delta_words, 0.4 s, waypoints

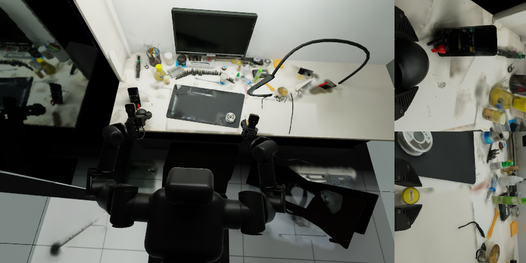R 331 1122 514, 17 67 72, 97 0 -23, 30. L -325 1113 564, -6 73 68, 100 0 9, 71. Camera 1170, 1 93 37, 100 -2 0

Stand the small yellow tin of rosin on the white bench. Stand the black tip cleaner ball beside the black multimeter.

R right 8 down 10 near 4 tipaway 0 close 15 L left 26 down 14 near 5 ccw 3 close 14
